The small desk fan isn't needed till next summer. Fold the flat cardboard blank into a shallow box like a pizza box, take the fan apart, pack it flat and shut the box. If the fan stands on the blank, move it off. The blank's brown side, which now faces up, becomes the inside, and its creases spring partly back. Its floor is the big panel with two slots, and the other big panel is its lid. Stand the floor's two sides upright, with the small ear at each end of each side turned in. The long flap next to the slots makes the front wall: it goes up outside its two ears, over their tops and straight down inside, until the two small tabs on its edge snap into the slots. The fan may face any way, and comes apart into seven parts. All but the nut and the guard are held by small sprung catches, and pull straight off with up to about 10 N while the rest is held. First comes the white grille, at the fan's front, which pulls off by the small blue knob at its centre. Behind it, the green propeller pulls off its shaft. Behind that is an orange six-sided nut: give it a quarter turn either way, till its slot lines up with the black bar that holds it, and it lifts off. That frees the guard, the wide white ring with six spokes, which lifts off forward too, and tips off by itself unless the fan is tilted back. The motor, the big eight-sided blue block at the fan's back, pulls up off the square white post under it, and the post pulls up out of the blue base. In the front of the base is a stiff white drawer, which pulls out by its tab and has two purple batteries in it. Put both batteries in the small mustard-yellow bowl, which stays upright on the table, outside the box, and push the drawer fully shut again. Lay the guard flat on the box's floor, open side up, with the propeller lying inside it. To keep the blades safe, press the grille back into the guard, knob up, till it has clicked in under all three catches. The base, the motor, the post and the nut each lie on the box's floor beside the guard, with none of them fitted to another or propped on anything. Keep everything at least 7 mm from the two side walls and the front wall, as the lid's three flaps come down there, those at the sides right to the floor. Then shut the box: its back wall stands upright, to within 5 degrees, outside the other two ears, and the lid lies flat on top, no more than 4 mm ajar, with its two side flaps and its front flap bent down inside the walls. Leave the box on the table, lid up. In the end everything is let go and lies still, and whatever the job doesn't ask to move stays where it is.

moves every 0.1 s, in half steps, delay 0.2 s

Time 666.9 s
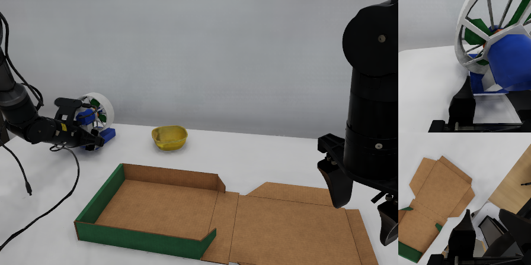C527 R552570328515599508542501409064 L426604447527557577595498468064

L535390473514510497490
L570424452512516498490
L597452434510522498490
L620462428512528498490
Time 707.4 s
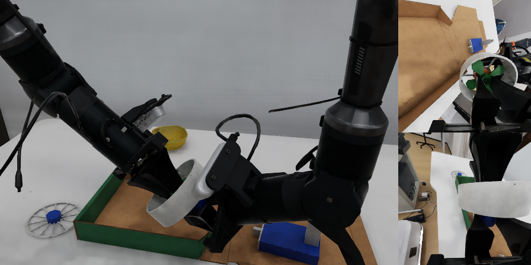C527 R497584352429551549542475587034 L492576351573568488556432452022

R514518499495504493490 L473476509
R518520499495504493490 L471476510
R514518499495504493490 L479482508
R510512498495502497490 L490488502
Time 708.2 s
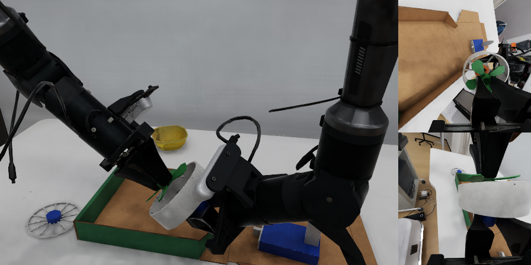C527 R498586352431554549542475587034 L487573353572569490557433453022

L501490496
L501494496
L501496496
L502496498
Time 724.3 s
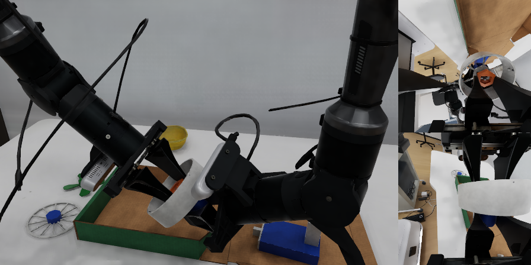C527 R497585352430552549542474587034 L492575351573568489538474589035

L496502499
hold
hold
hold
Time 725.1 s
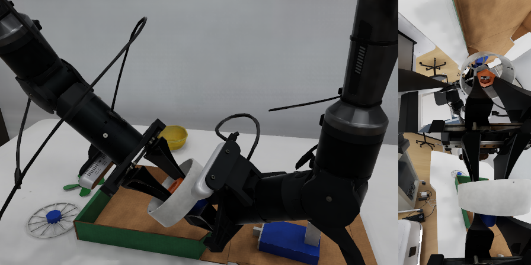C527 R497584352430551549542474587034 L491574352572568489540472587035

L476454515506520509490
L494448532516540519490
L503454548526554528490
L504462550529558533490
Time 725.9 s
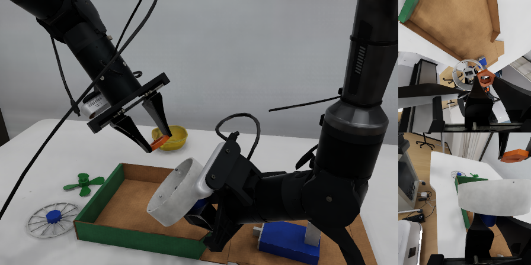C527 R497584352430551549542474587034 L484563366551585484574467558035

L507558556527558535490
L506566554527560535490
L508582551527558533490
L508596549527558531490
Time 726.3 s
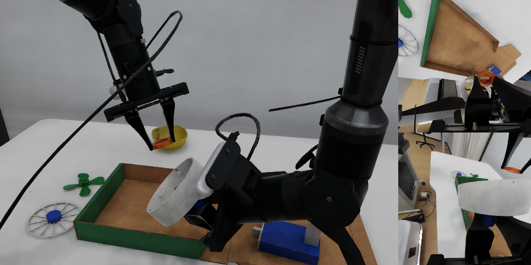C527 R497584352430551549542474587034 L484570377527595486594477526035

L509606547526554530490
L514610548527550525490
L517602535519534515490
L516594521511518506490
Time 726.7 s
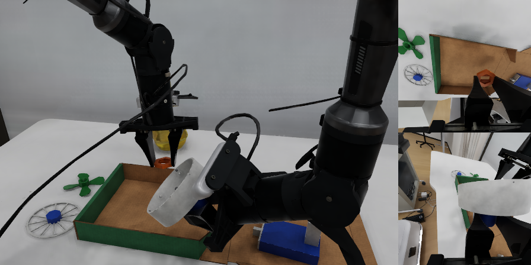C527 R497584352430551549542474587034 L483586384505600493600495494035

L516570509506508501490
L517550503
L514536499
L513532495
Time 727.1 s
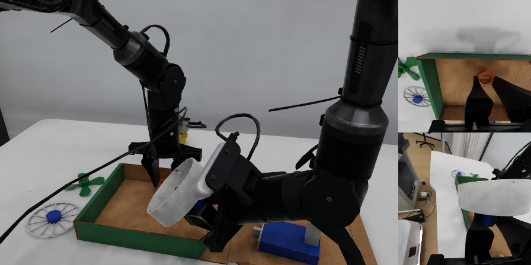C527 R497584352430552549542474587034 L484601388499600499598501483035

L513528493
L511526494
L511518492
L511512492
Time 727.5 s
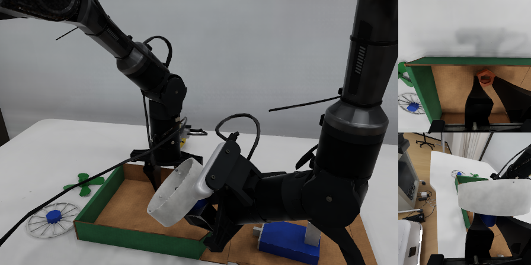C527 R497584352430552549542474587034 L484605389500600500598500482035

L511508494
L511508492
L511508492
L509506494
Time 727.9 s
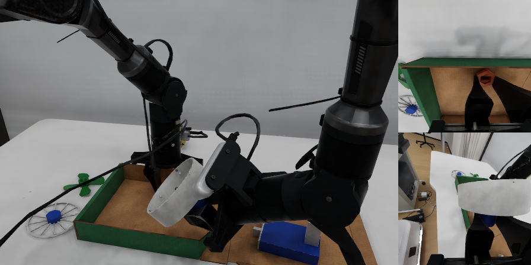C527 R497584352430552549542474587034 L484606389500600500598500482035

L506502497
hold
hold
hold
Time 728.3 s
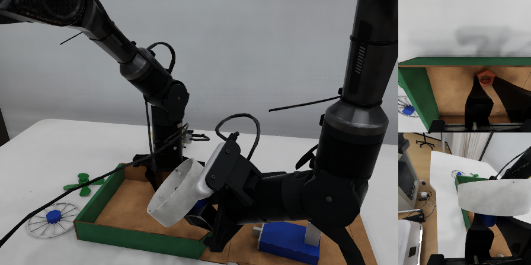C527 R497584352430552549542474587034 L485607388499600500598501481035

L502500500500498498514
L502500500500500498512
L500500500500500500510
hold
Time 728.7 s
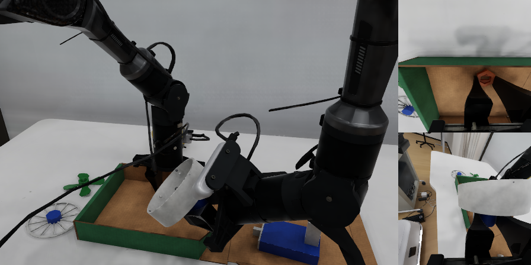C527 R497584352430552549542474587034 L485607388500600500598500481041

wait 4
L500456498
L499412496
L501378485500502492500
L503364475501506484500
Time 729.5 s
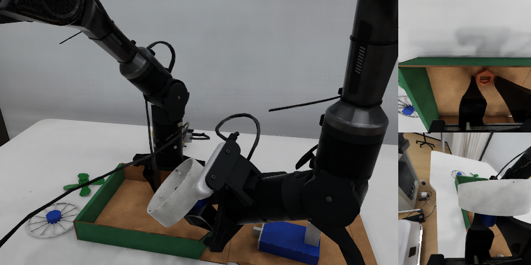C527 R497584352430552549542474587034 L485605388500600500598500481046

L506368458499510476500
L505376442498514470500
L505382432497516466494
L505384430499518464494
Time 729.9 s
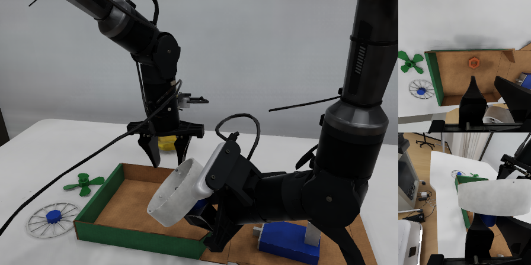C527 R497584352430552549542474587034 L486584384509600502597492479046

L507394419499520455493
L509402409502524447500
L511422400501526441494
L515434399504526436500
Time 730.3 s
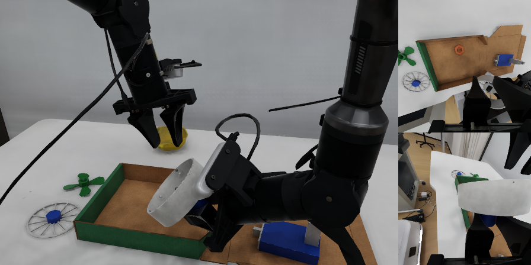C527 R497584352430552549542474587034 L487566371530595498590471469037

L516472397505526432494
L518502395506526427495
L514508434506518448500
L511498475508506470500
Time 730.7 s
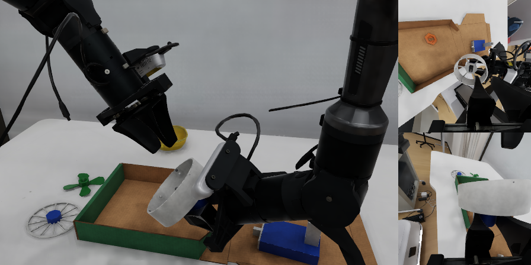C527 R497584352430552549542474587034 L488558352560579489569442457030

L507486503508500486500
L502488508505498495500
L501492506
L499492504
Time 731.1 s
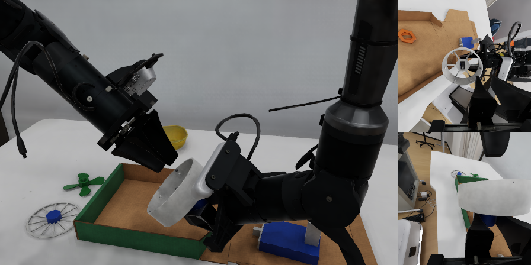C527 R497584352430552549542474587034 L490560346571569487557433453028

L499494504
L500496502
hold
hold
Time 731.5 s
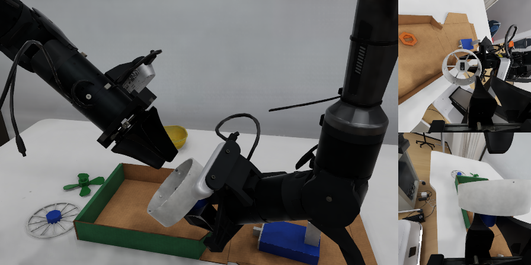C527 R497584352430552549542474587034 L490559347572568489556433452028

hold
L519522494500500498500
L539542490500498498500
L543546490
L535542489
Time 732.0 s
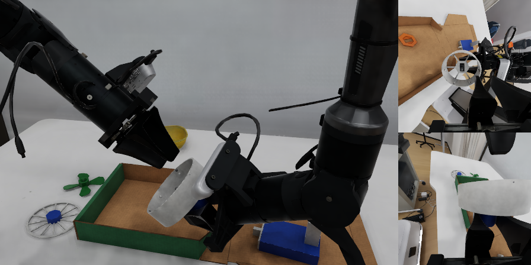C527 R497584352430552549542474587034 L491560347573567490556432452028

L525532491
L520528490
L518526490
L517524491
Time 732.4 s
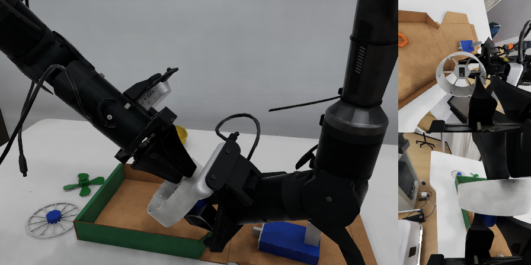C527 R497584352430552549542474587034 L497565346574567491556432452028

L511518492
L507512495
L505508495
L503508493
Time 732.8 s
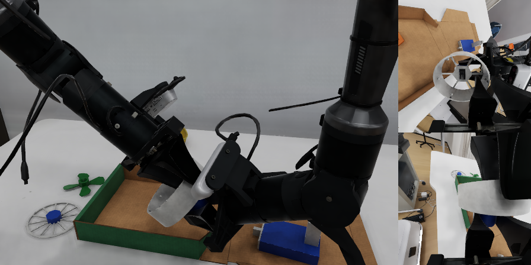C527 R497584352430552549542474587034 L498567345573567491556432453028

L503506495
L503506493
L503506495
L504502497
hold
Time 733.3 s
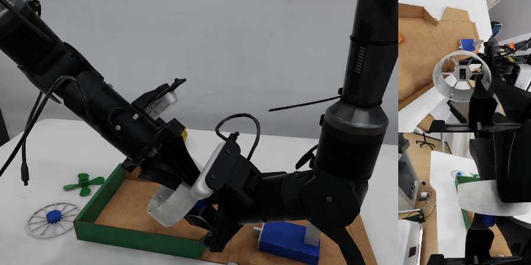C527 R497584352430552549542474587034 L499568345573568490557432453028

hold
L502498502500500498472
L500500500500500498472
L500500500500500498487
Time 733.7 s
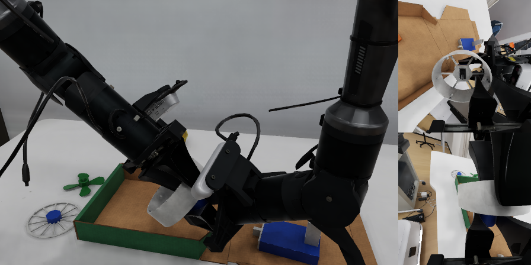C527 R497584352430552549542474587034 L499568345573568490556432453021

L498500502502500500494
L498500500500500500494
L496500501500500500494
L498500500
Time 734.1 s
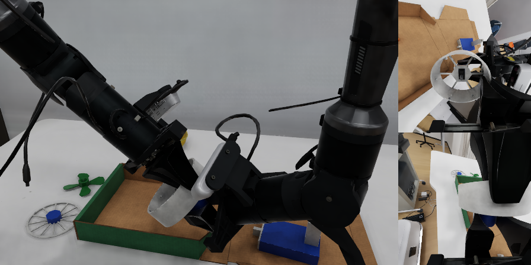C527 R497585352430552549542474587034 L499568344573567490556432452007

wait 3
L488490500
L476480503
L466472505
L464468505
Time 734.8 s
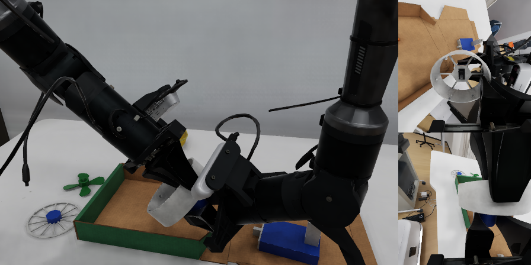C527 R497585352430552549542474587034 L499568344573567489555432452007

L465466501
L465464499
R543480500491498485490 L469480516498492521494
R583458498484496471490 L470494534498484541494
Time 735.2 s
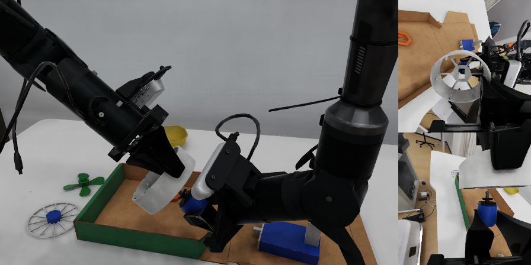C527 R497585352430552549542474587034 L493563346573567490556432452007

R607454495481496457490 L472514554499476557494
R614468490484498448490 L474528566502472563494
R590486501504502438490 L475552570502470563494
R565492522522504437490 L473570570501470565494
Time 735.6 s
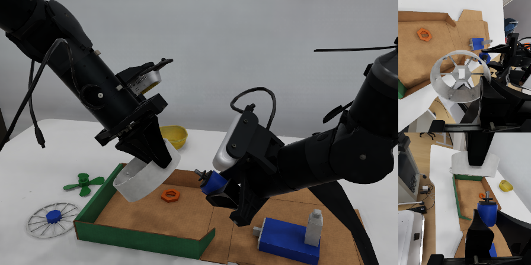C527 R508576353436562545537473589034 L488563351558581493572445458007

R539498523521502451490 L481552549500480543494
R541496531500504449490 L484556542502482540494
R548494539487508443490 L486566543502484540494
R543494532483508454490 L492550534502486530494
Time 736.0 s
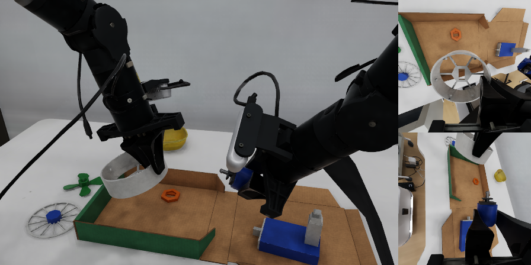C527 R518574355458575551526457586034 L484573360530596498591471470007

R542500518472504473490 L489560537502486532494
R524504506467500496490 L497538525502490522494
R525504511451500510490 L494556532501488528494
R516510531451500512490 L497540525504492520494
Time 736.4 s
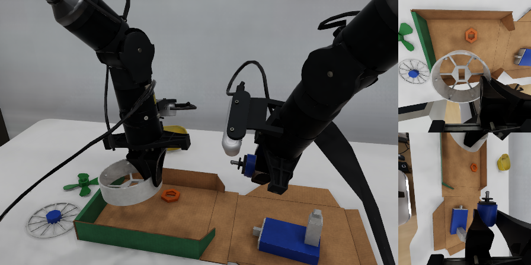C527 R524572361477586545520459589034 L481583366511599499597489477007

R512516549453498509490 L501522516504496511494
R505528578459496490490 L504504509505498505494
R505538601462494471490 L507496507
R508530570474498472490 L507496505
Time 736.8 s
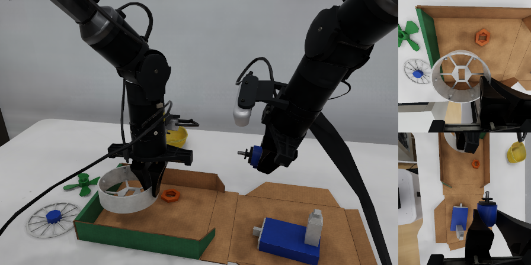C527 R527573369473593525522480596034 L480590368501600499598499481007

R513520524482500481490 L507498505
R507512495488500492490 L505498503
R502506489491498496490 L503500504
R500506490493498497490
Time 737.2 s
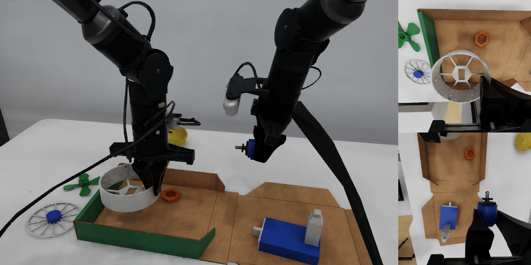C527 R528577381483598515520489597034 L481589369500600500598500482007

R500506490493498497490
R500506492
R501504496
hold
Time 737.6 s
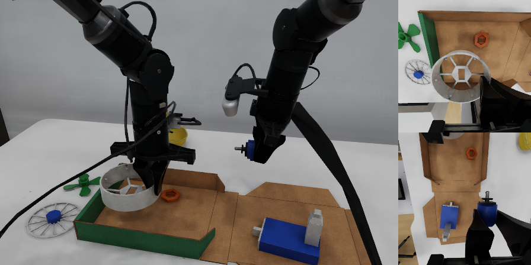C527 R528577381484598513519490598034 L481589369500600500598500482007

hold
hold
L500528498502502500494
L499558496506502499494
L499562494
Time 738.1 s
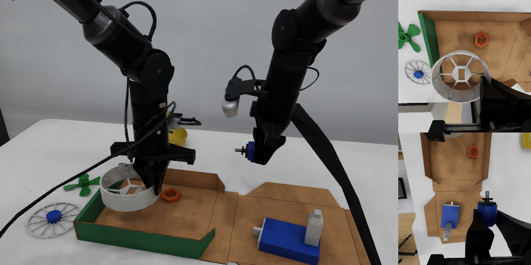C527 R528578380484598512519491598034 L481590369500600500598500482007

L499554494
L499538496
L497530496
L497526496
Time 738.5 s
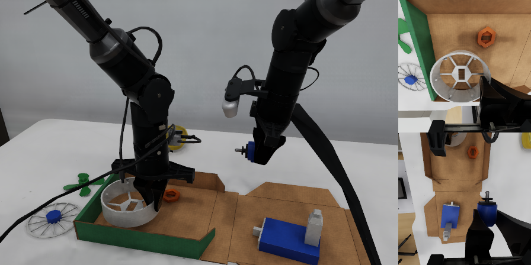C527 R528578380484598511519492598034 L480598368500600502598501481007

L497522496
L497516496
L497508496
L497504496
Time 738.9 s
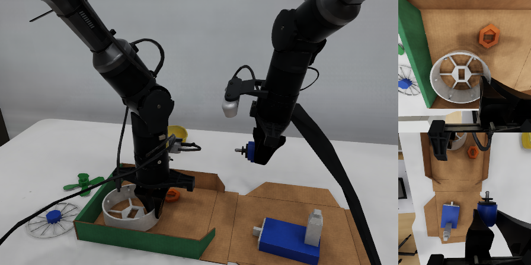C527 R528578380484598511519492598034 L480602368500600503598501481007

L495504497
L495504497
L497504496
L498502498
hold
